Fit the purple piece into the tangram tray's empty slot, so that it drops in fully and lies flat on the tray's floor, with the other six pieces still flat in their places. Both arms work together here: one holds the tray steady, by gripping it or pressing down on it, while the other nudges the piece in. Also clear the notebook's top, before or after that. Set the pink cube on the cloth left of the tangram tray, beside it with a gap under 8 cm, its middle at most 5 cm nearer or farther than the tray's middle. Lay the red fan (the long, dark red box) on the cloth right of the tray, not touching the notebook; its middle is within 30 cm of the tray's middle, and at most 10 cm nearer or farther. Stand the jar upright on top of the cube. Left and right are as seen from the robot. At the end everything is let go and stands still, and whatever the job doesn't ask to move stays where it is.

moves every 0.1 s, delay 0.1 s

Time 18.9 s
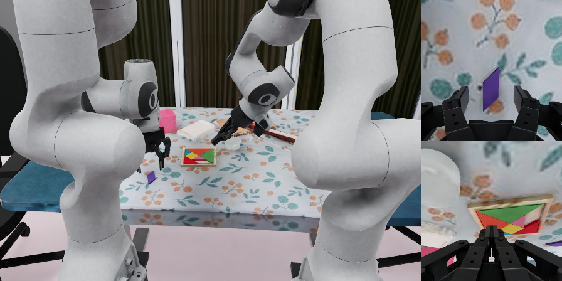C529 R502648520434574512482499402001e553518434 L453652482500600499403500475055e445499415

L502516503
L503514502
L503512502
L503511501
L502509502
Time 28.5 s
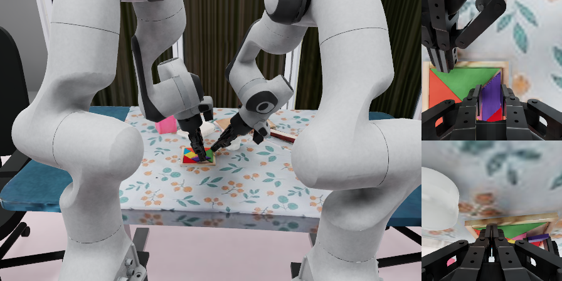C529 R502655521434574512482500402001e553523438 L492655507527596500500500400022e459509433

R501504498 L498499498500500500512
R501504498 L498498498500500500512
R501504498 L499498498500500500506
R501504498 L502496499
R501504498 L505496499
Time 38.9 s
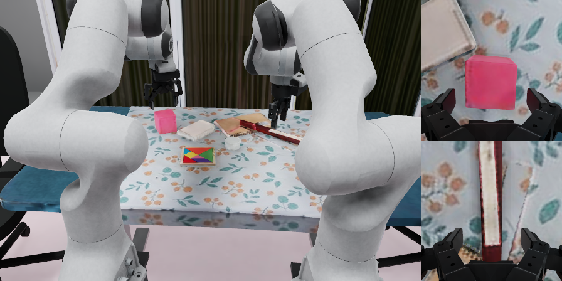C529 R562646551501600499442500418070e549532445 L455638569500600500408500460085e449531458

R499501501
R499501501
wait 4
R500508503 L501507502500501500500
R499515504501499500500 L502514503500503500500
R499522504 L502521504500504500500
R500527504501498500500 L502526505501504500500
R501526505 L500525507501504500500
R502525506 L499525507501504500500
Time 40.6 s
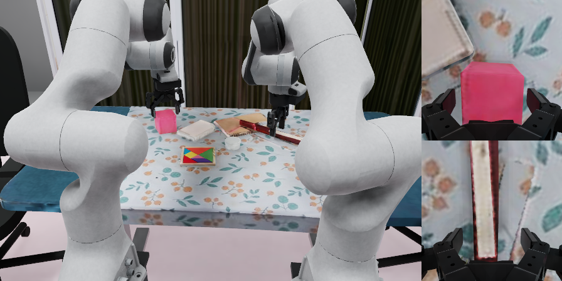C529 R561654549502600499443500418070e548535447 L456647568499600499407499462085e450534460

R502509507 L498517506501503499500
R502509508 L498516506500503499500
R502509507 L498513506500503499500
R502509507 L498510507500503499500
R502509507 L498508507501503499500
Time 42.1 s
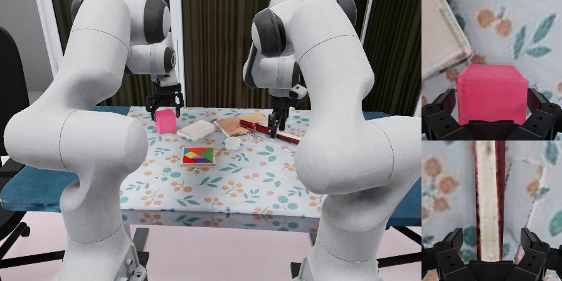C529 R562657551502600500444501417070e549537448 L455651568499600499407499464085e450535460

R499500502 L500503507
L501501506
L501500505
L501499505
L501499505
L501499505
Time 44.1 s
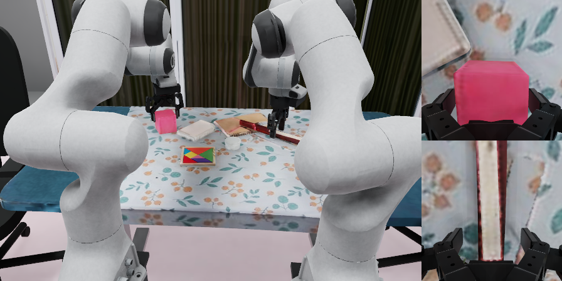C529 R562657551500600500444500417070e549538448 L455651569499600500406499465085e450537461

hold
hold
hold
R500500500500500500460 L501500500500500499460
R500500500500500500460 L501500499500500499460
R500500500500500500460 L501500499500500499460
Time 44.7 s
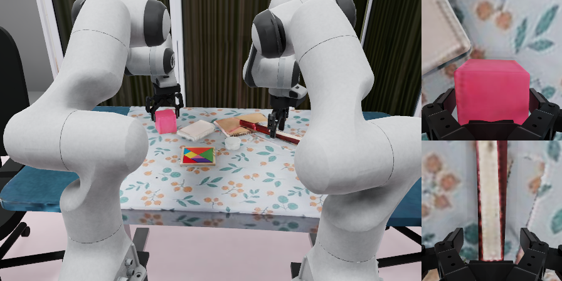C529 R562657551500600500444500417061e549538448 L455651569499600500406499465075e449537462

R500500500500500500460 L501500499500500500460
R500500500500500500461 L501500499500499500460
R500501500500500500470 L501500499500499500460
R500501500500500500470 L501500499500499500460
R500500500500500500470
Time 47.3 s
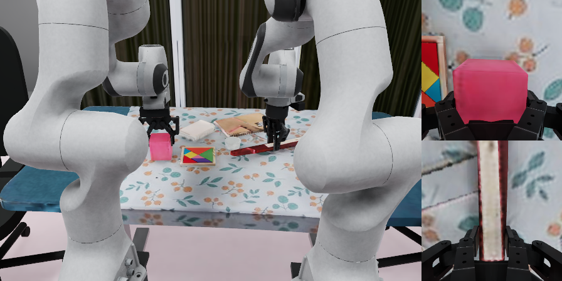C529 R554656523499600499542499409029e552519435 L457651518501600499400501497065e447508435

R496510497502497499490 L496502497501503501490
R496505498502497499490 L496502497501503501490
R496503498502497499490 L496502497501503501490
R496503498502497499490 L496502496501503501490
R496503498502497499490 L496502496501503501490
R496503498502497499490 L496502496500503501490
R496503498502497499490 L496502495500503501490
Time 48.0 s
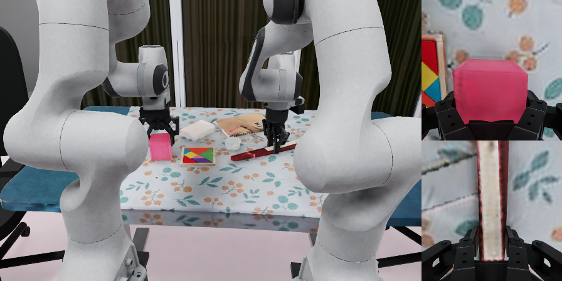C529 R554658523499600499542500409030e552520436 L457651519501600500400501497065e447508435

R497502497 L496502495500503501490
R498501497 L496502495500503501490
R499500496 L496502495500503501490
R499500496 L496502495500503501490
R499500496 L496502496500503501490
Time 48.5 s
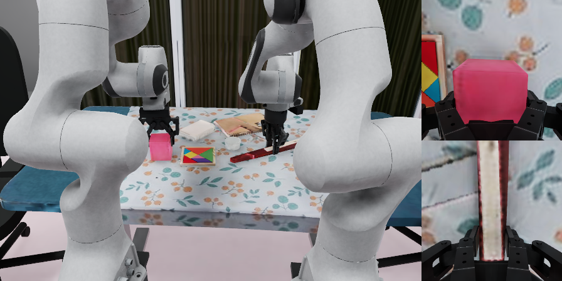C529 R554658523500600500544500410030e553520436 L457651518501600500400501498065e446508435

R499500496 L497501497
R499500496 L498501497
R500500496 L498500497
R500500495 L498500497
R500500495 L498500497
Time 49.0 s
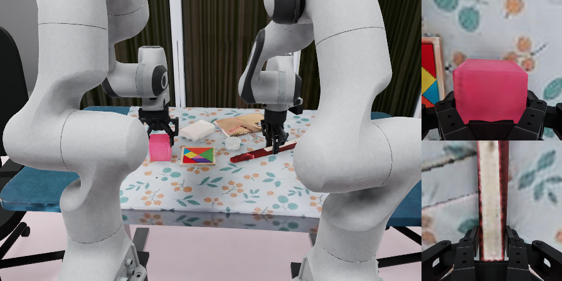C529 R554658524500600501544501410030e553520436 L456651518500600500400500500065e446508435

R500500495 L498500497
R500500495 L498500497
R500500495 L498500497
R500500495 L498500497
R500500495 L499500497
R500500495 L499500497
R500500495 L499500498
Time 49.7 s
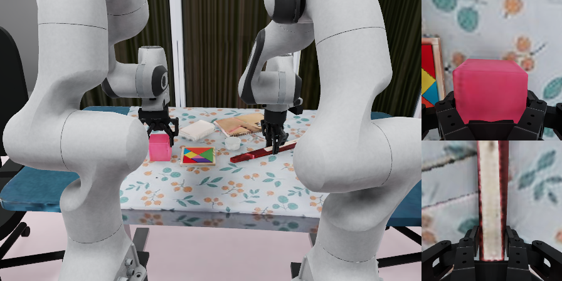C529 R554658523500600502545501411030e553520436 L456651518500600500400500500065e446508435

R500500496 L499500498
R500500497 L499500498
R500500497 L499500498
R500500498 L499500498
R500500498499501500528 L499500498500500501520
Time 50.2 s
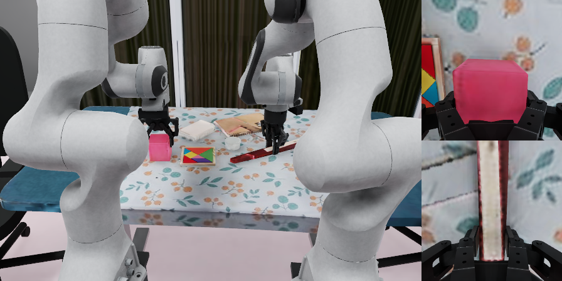C529 R553658523501600501545501411030e553519436 L456651518500600500400500500065e446508435

R500500498499501500528 L499499498500500501520
R500499498499501501528 L499499498500500500520
R500498499499501501521 L500498499500499500513
R501487502499501501536 L501487503
R501476506500501500527 L503477505
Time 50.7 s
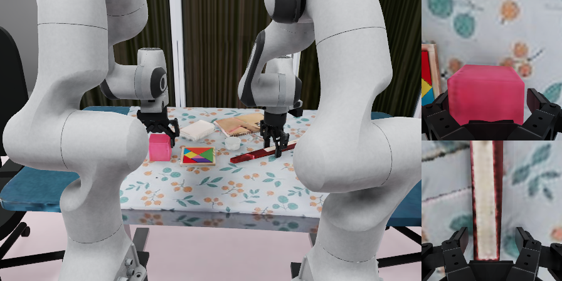C529 R553660521500600500545500411058e553519435 L455652516500600499400500501085e446508435

R488460509500499500527 L503462505
R476446513500496501516 L502451504
R449451519500491501500 L484445495
R428462526500486501500 L467444487
R418477529500485500500 L444452476
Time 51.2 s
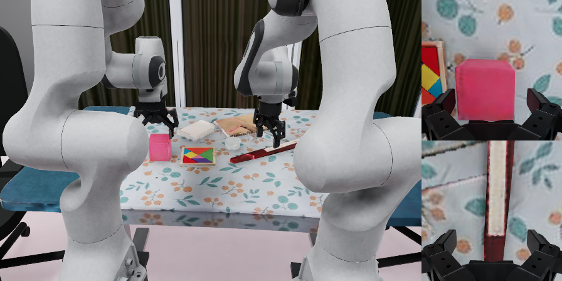C529 R543648523500600500553500415085e551516432 L452640516500600500400500500085e443503427

R418489531500485500500 L429460467
R440501529500489499500 L422466462
R460509528500492499500 L422469460
R482510525500496499500 L430470463
R494506522 L437471467
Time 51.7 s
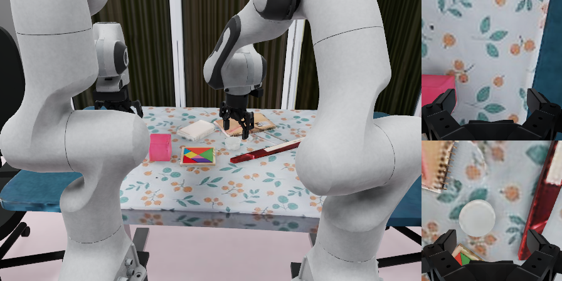C529 R520647527500600500565501424085e546518432 L421630504499600500400499500085e437498412

R499501519 L454475476
R499496518 L468479484
R499495517 L486484493
R499495516 L497488499
R500495516 L503491502
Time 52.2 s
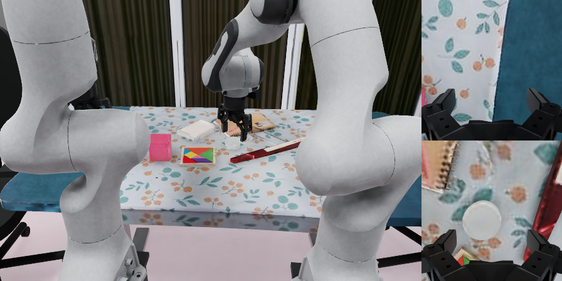C529 R520648528500600500565500424085e545520434 L407625497499600500400499500085e435496404

R500495516 L504492502
R500495516 L504491502
R500495516 L504491503
R500496515 L504491503
R500496515 L504491503
R499497513 L504491503
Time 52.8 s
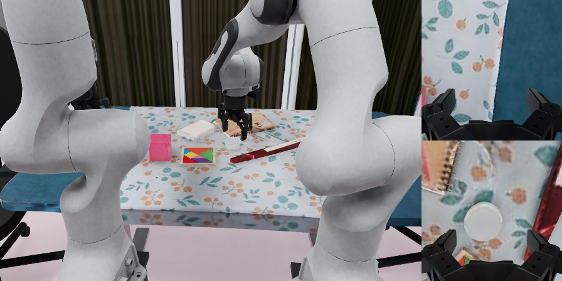C529 R520648529500600500565500424085e545520434 L407626496499600500400499500085e435496404

R498498510 L504491503
R498497509 L504491503
R498497508 L504491503
R498496509 L503492503
R498496509 L502495503
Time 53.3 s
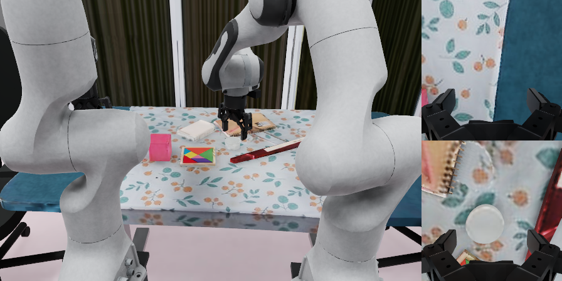C529 R520648529500600500565500424085e545521435 L408624496500600500400500500085e435496403

R498496509 L500497503
R498496508 L499500502
R498497508 L499502502
R498497507 L499502502
R499498506 L499502502
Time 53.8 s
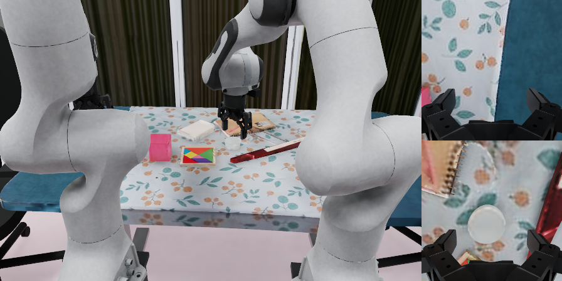C529 R520648530500600500565500424085e545521435 L408623497500600501400500501085e435495401

R499498506 L499502502
R499498505 L499502502
R499498505 L499502502
R498499503 L499502502
R498499503 L499502502
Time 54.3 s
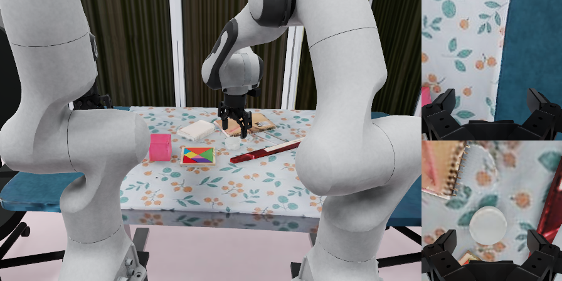C529 R520647531500600500565500424085e544521435 L408623497500600501400500501085e435495401

R498499503 L499502502
R498499503 L500502502
R498498503 L500503501
R498498503 L500503501
R498499502 L500503501
R499499502 L500503501
R499499502 L500503501
R499499502 L500503501
R499499502 L500503501
R498499501 L500503501
R498499501 L500502502
R498499501 L500501502
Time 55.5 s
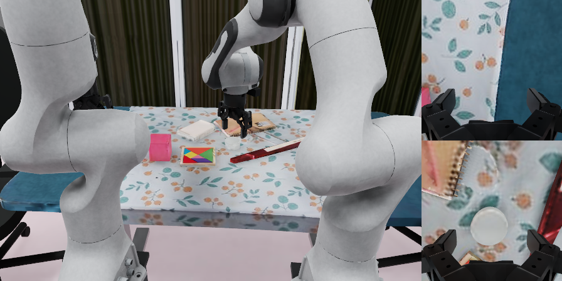C529 R520647531500600500566500424085e544521435 L408623497500600500400500501085e435495402

L500500502
hold
hold
hold
hold
hold
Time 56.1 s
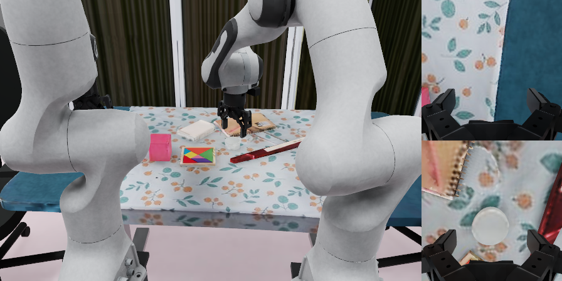C529 R520647532500600501566500425085e544522435 L408623497500600500400500501085e435496402

hold
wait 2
R499508501
R499515503
R499515503
R499517504
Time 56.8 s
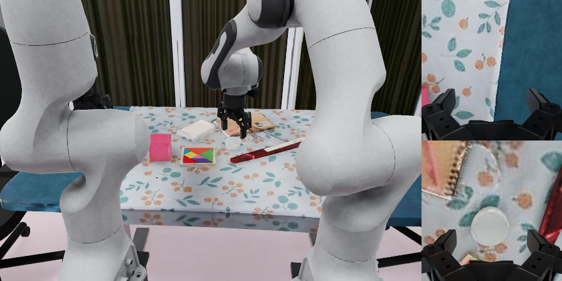C529 R520649531501600500566499425085e544522436 L408623497500600500400500500085e435496402

R499516504
R499515504
R499513504
R499512504
R499510504
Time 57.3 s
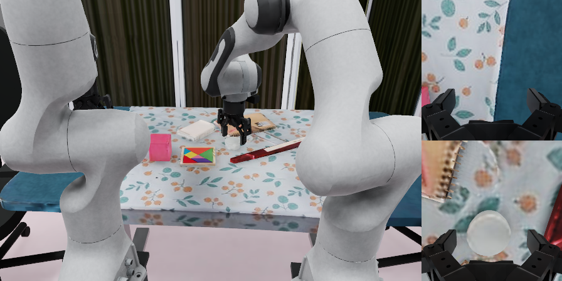C529 R520655531501600499566498425085e543526438 L408623497500600500400500500085e435496402

R499510503
R499510503
R499507503
R499504503
R498502503
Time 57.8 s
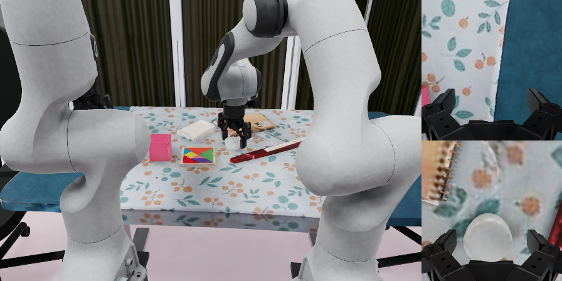C529 R520658531501600499566498425085e542527439 L408623497500600500400500500085e435496402

R498500504
R498500504
R498500503
R498501503
R498501503
R498501503
R498501503
R498501503
R499501502
hold
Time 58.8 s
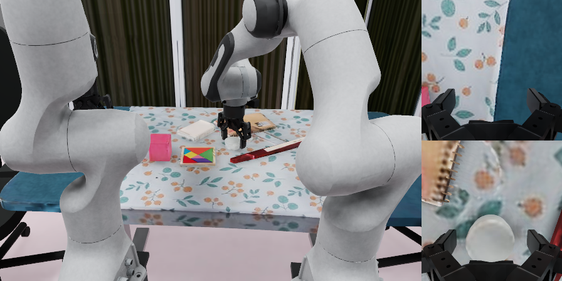C529 R520658532501600500566499425085e542527440 L408623497500600500400500500085e435496402

hold
hold
R500499498
R500499498
R500499498
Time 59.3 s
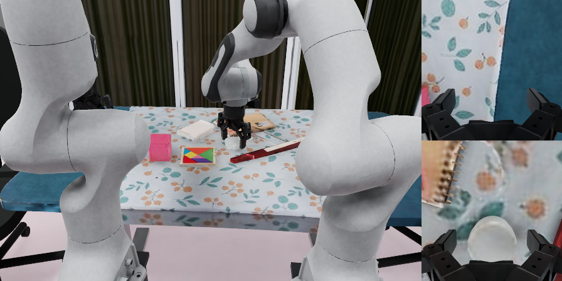C529 R520658532500600501566500425085e543528440 L408623497500600500400500500085e435496402

R500499498
R499499498
R500499498500500500460
R500499498500500500460
R501499498500500500460
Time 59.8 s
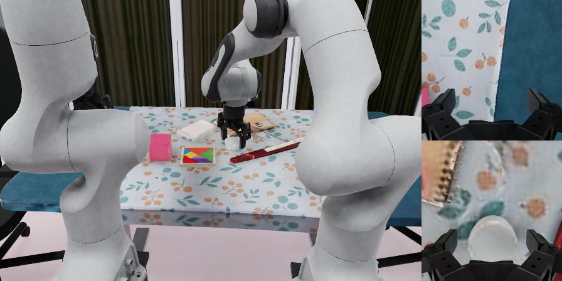C529 R520658532500600501566500425076e543528440 L408623497500600500400500500085e435496402

R501499498500500500460
R501499498500500500460
R501499498500500500460
R501499498500500500460
R501499498500500500460
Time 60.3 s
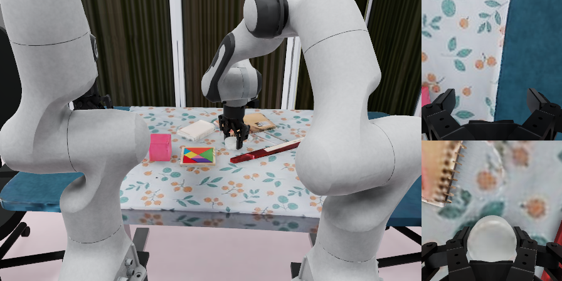C529 R520658532500600501566501425051e543527440 L408623497500600500400500500085e435496402

R501499498
R501499498
R501499498
R501499498
R501490498
R501481498
R500460498
R499440498
R483429492499498499490
R468426487498495499490
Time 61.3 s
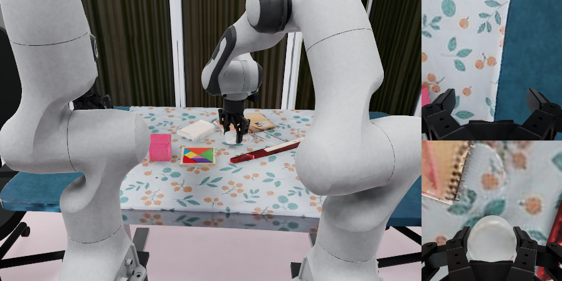C529 R519650533499600502566502425051e543524437 L408623497500600500400500500085e435496402

R445444480498492498490
R427464476499490497490
R417481476499489496490
R414490478500489495490
R415492483500489495490
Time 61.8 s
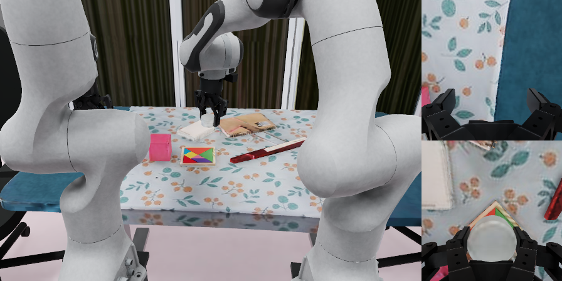C529 R495632525495600500574504433051e541517429 L408623497500600500400500500085e435496402

R416492488500490495490
R420496493500490495490
R423500496501491495490
R443514502501494495490
R462527506501497494490
